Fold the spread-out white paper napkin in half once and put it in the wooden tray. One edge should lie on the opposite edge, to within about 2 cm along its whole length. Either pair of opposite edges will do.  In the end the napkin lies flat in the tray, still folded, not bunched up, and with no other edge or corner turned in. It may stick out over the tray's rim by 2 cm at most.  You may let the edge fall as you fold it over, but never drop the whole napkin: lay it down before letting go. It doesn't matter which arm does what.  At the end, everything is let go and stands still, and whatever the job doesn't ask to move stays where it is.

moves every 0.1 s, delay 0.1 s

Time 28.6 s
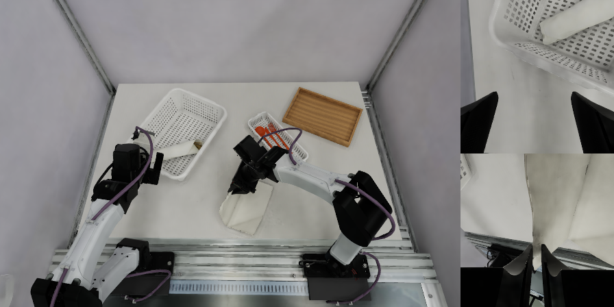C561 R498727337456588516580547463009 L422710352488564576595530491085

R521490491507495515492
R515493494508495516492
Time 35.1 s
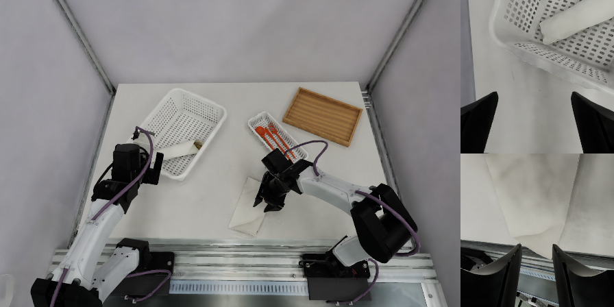C561 R521738327467594507587533464035 L422710352488564576595530491085

R510508498495501483500
R511509497495501483500
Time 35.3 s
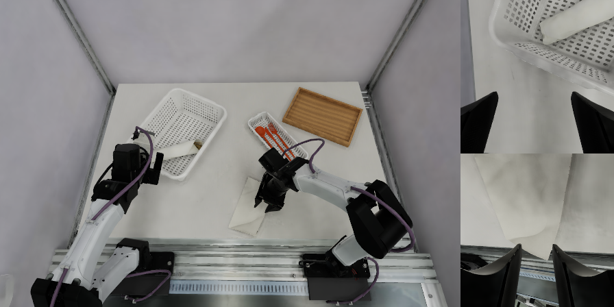C561 R522739327473596505589527464035 L422710352488564576595530491085

R512509496495502482500
R511508497495502483500
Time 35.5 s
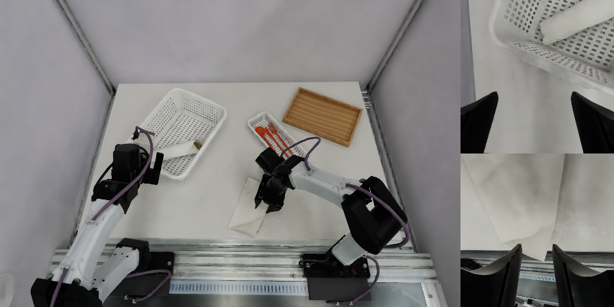C561 R523740326479598502591520464035 L422710352488564576595530491085

R510508496495502483500
R510509497495503483500
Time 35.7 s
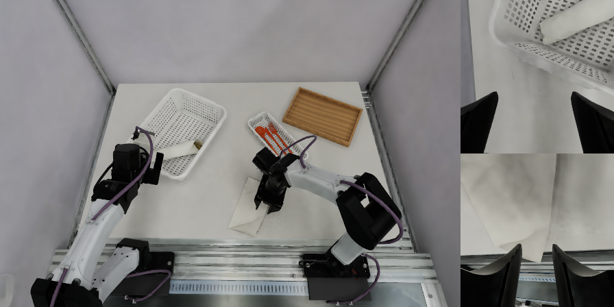C561 R524741326485599500592514464035 L422710352488564576595530491085

R510509497496503484500
R509509497497503487500
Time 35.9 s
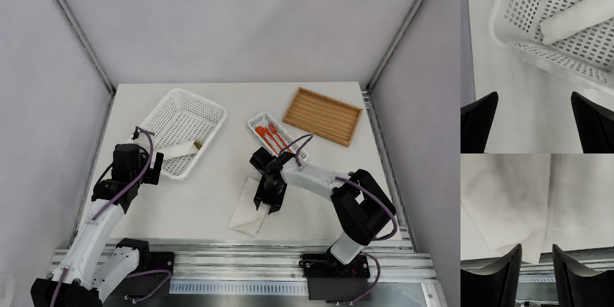C561 R524742325491600498593508464035 L422710352488564576595530491085

R508509498499503490500
R506508499500502492500
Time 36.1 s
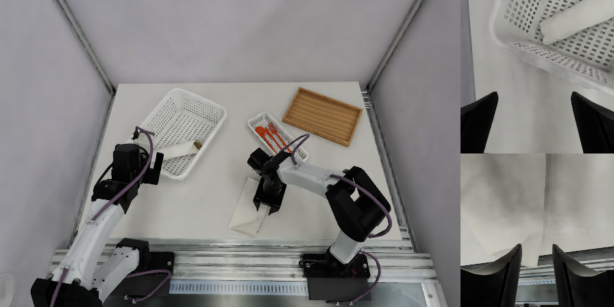C561 R525743325494600496593504463035 L422710352488564576595530491085

R505510500500502494500
R504512499500502494500
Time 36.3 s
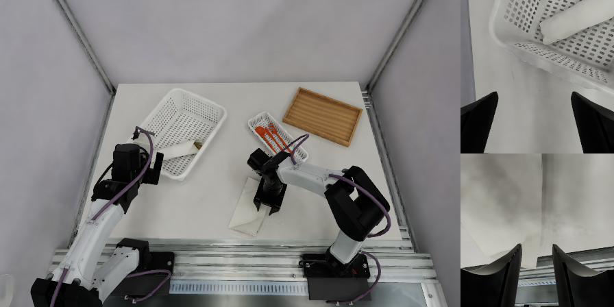C561 R525744325495600496593503463035 L422710352488564576595530491085

R505513499500502494500
R505514499500502494500
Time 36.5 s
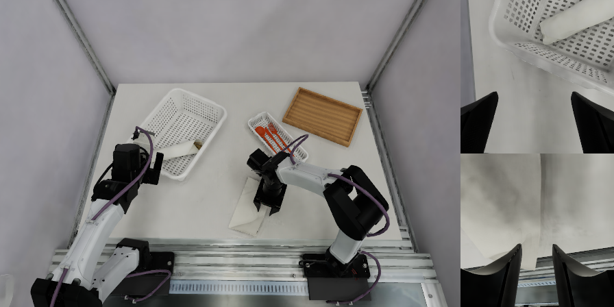C561 R525744325496600496593502463035 L422710352488564576595530491085

R504516499500502495500
R505516498500502495500
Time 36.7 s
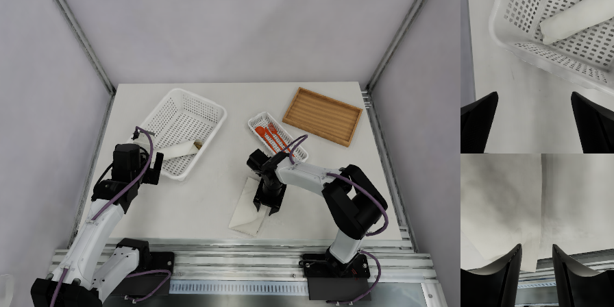C561 R525745325496600496593502463035 L422710352488564576595530491085

R505517497500502495500
R505517498500502495500
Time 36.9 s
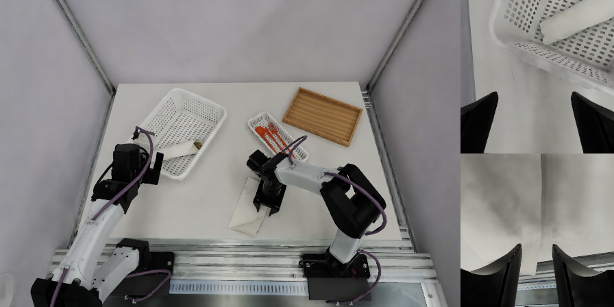C561 R525747325496600496593502463035 L422710352488564576595530491085

R504516498501502495500
R504517498501502495500
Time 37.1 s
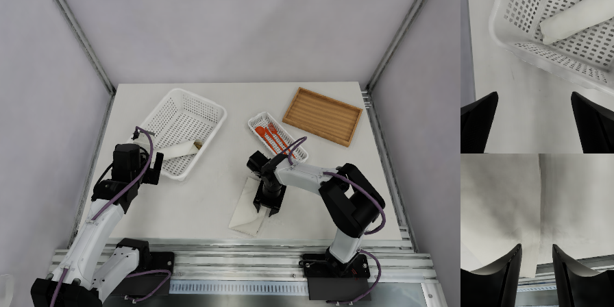C561 R525748325496600496593502463035 L422710352488564576595530491085

R504517498501502495500
R504516498500502495500
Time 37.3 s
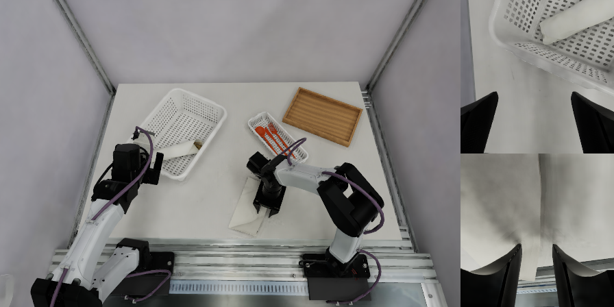C561 R525749325496600496593502463035 L422710352488564576595530491085

R505514499500502495500
R500500500500500500500
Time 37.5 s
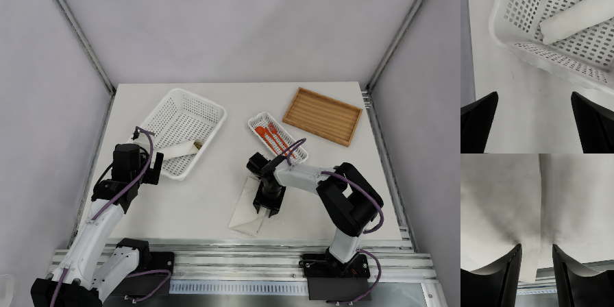C561 R525750325496600496593502463035 L422710352488564576595530491085

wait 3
R500501500500500499465
R500501500500500499465
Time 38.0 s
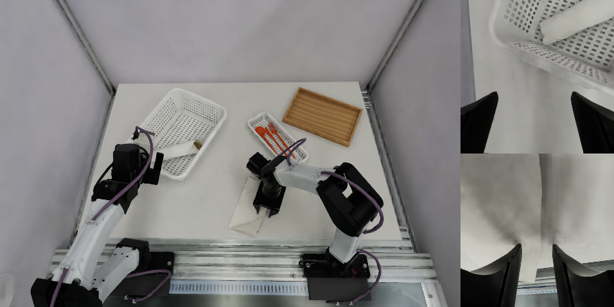C561 R525750325495600496593503463030 L422710352488564576595530491085

R502501499500500498476
R505501498500500497492
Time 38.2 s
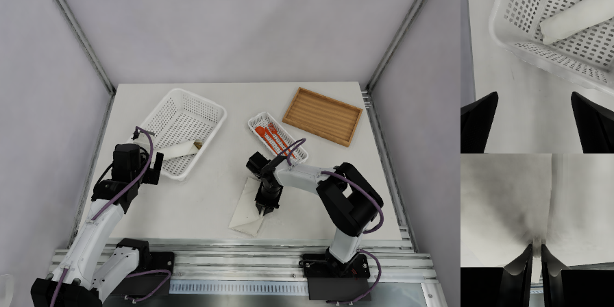C561 R524750326494600496593505463009 L422710352488564576595530491085

R506501498499501497492
R506501498499501497492
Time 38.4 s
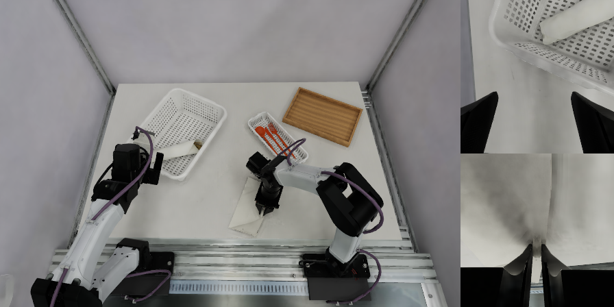C561 R524750326494600496593505463009 L422710352488564576595530491085

R506501498499500497492
R505501497499500497492
R505501497499500497492
R505501497499500497492
R505501497499500497492
R505501497499500497492
R505501497499500497492
R505501498499500497492
R505501498499500497492
R505501498
R505501498
R505501499
R505501499
R504501498
R504501498
R504501498
R505501499
R505501499
R504501499
R504501498
R504501498
R504501499
R504501499
R504501499
R504501499
R499483501503501501492
R494465503506502504492
R491446508509506508492
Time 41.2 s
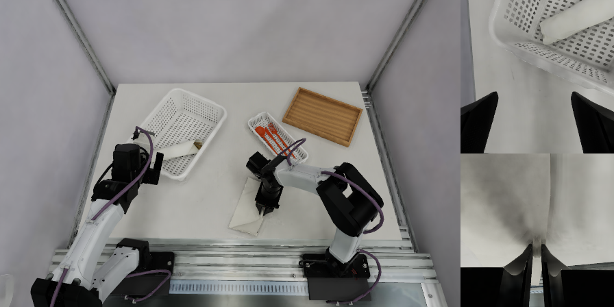C561 R524749325493600496593505463009 L422710352488564576595530491085

R488432513511509512492
R491426518512515514492
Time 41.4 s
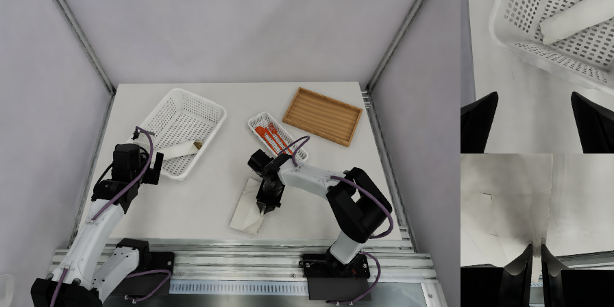C561 R523741326490599501592510463009 L422710352488564576595530491085

R496425520510520515492
R509434530508527514492
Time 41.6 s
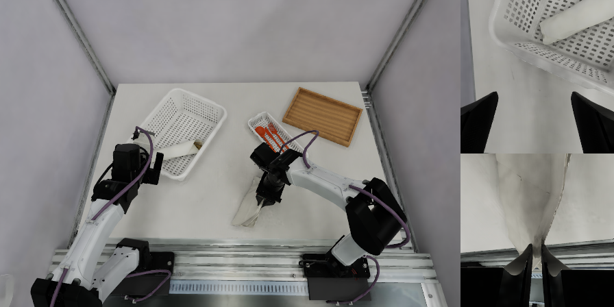C561 R521730329483598509589519460009 L422710352488564576595530491085

R518442541507531513492
R528463552506533510492
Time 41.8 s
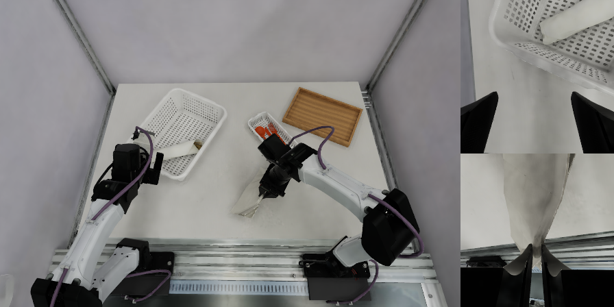C561 R523720334478596517582528450009 L422710352488564576595530491085

R534478557505532508492
R536488560506531507492
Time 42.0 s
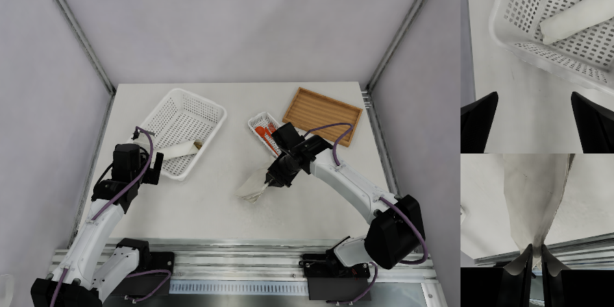C561 R529715342477595523572532438009 L422710352488564576595530491085

R536490565507530507492
R533491570509530507492
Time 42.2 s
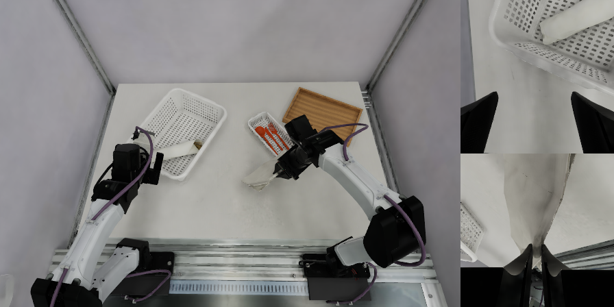C561 R536714349480594527561534428009 L422710352488564576595530491085

R533491574510530507492
R535491576511530506492
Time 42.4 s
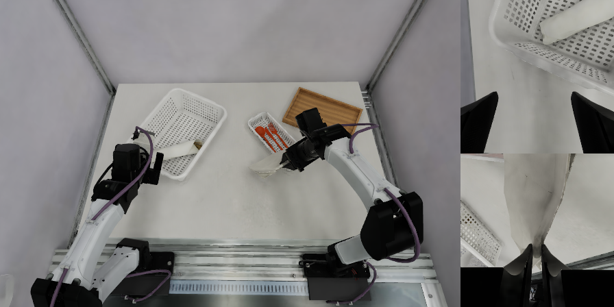C561 R542714358482593531549536420009 L422710352488564576595530491085

R537491578512531505492
R539491579512530503492
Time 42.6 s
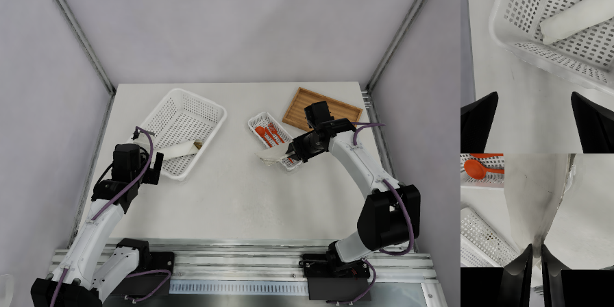C561 R548714367485592535536538415009 L422710352488564576595530491085

R541492578512530502492
R542492578512530500492
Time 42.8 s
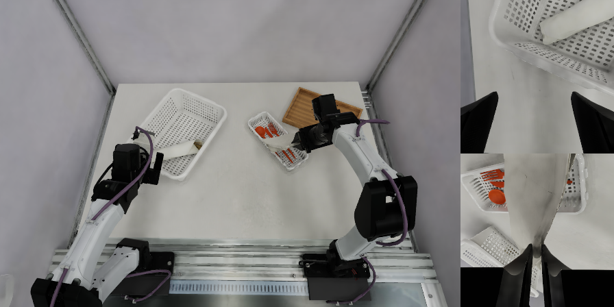C561 R554715377490591540524541412009 L422710352488564576595530491085

R544493578511530500492
R546493577511530499492
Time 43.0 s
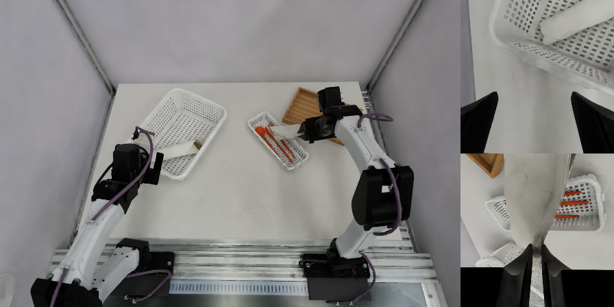C561 R560715387495590543512543411009 L422710352488564576595530491085

R547494577511531499492
R549495574511531499492
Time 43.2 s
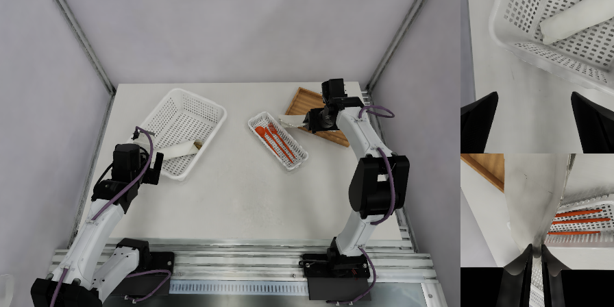C561 R567715397501589546501546411009 L422710352488564576595530491085

R549496573510531499492
R547501569510529499492
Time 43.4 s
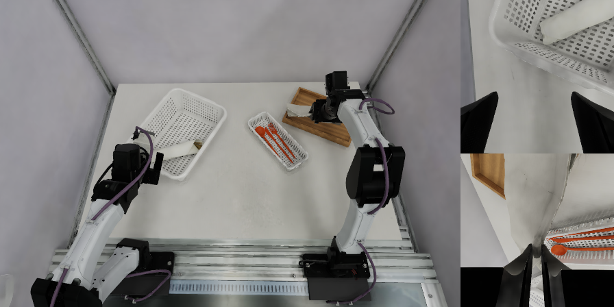C561 R573715408508587548490549413009 L422710352488564576595530491085

R546507564508526499492
R542517555506522498492
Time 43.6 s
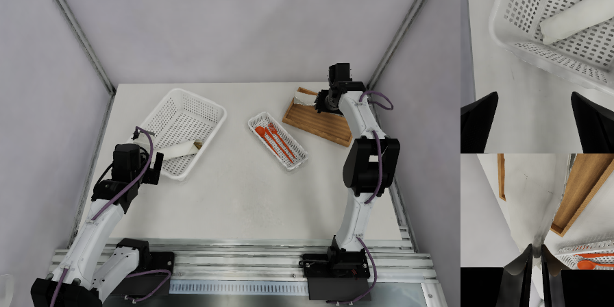C561 R579716419515585551479553418009 L422710352488564576595530491085

R540521551505518498492
R534529540502514499492
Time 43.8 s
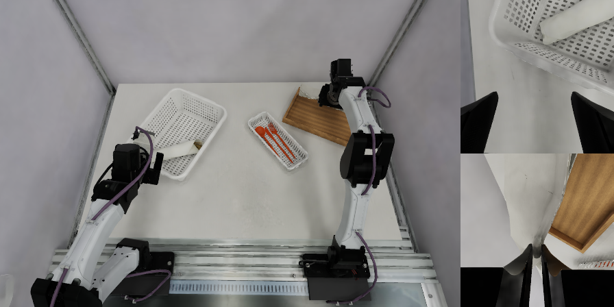C561 R585719427520584551472555421009 L422710352488564576595530491085

R528534532500512500492
R517536514497509501492
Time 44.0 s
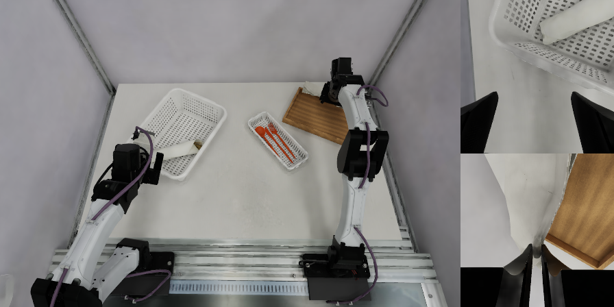C561 R589724434522583550468555423009 L422710352488564576595530491085

R508537501495506502492
R498528485494505503492
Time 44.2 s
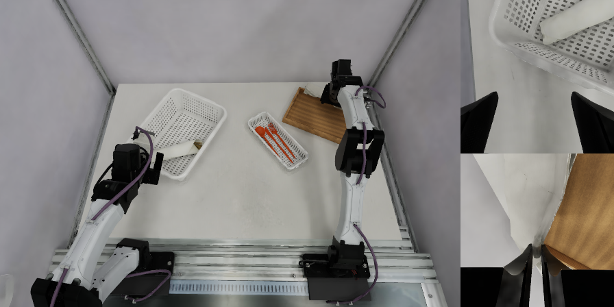C561 R592730436523585547465553422009 L422710352488564576595530491085

R492521476494504504492
R487516471495504504492
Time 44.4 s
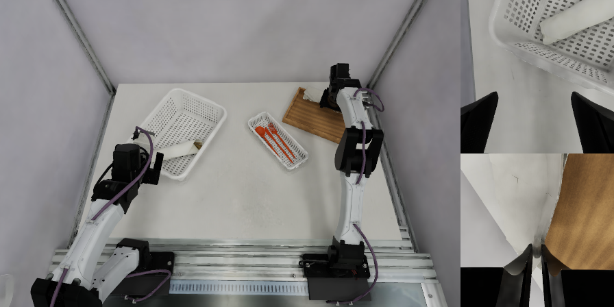C561 R592738432523588541464547419009 L422710352488564576595530491085

R485496476500504504492
R486484488506502503492
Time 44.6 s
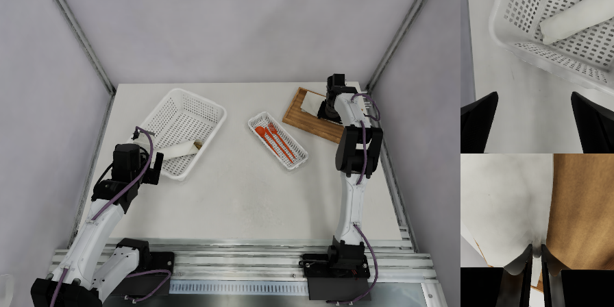C561 R591745425522592533461539416009 L422710352488564576595530491085

R485492493507502502492
R488493503508501502492
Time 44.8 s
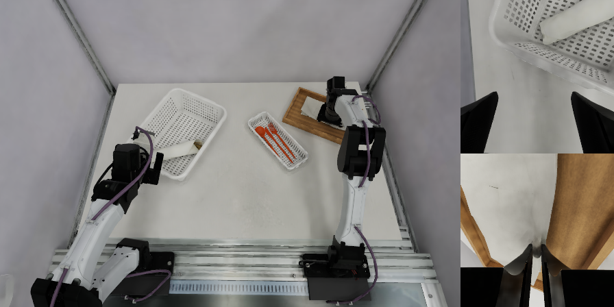C561 R590745421521593531461538416009 L422710352488564576595530491085

R492490509508501501492
R492490509506501501492
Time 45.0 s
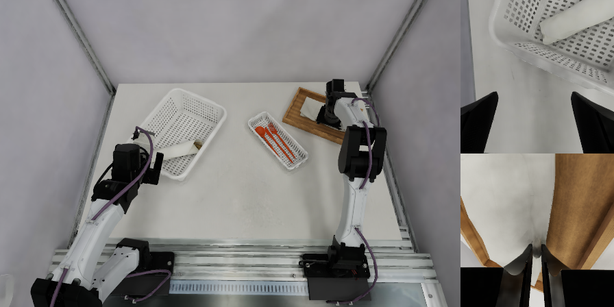C561 R589745420521592533460539417009 L422710352488564576595530491085

R492490508505501501492
R493490508505501501492
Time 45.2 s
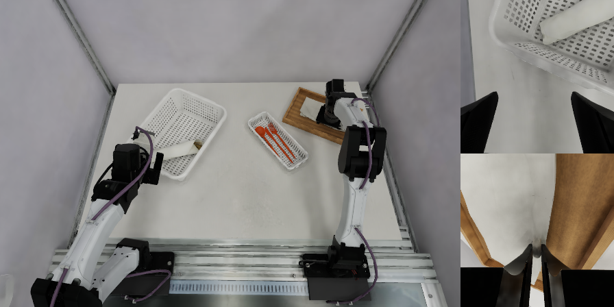C561 R589745420521592533460539417009 L422710352488564576595530491085

R494490507505501501492
R494491507505501501492
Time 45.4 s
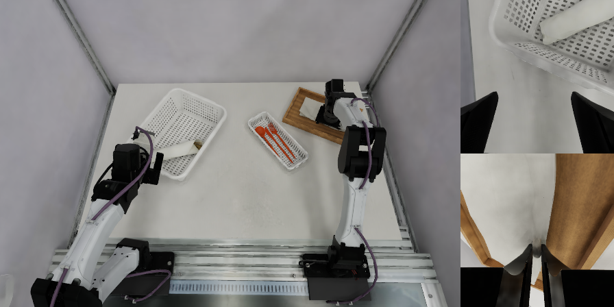C561 R589745420521592534460539417009 L422710352488564576595530491085

R494491507505501501492
R495490507505501501492
R494490507505501501492
R494490507505501501492
R494490507505501501492
R494490507505501501492
R494490507505501501492
R495490507505501501492
